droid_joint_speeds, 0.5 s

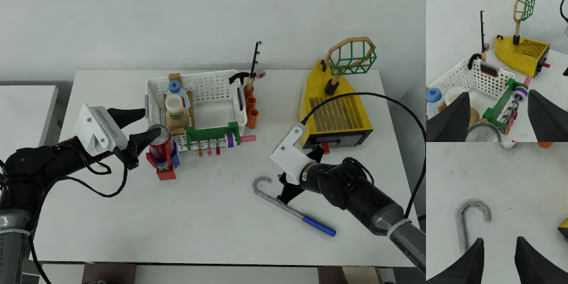R joints 30 78 -48 1 35 -25, 278 -138 137, 42 22 -88, 76 -62 21, 26. L joints 11 70 -50 -81 62 97, 315 164 304, 59 -75 -29, -78 -62 0, 49. Camera 3 14 854, 44 3 -90, 2 -100 -3

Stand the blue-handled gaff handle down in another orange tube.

[0.02, 0.19, -0.10, 0.02, 0.29, -0.08, 0.70, 0.00, 0.00, 0.00, 0.00, 0.00, 0.00, 0.45]
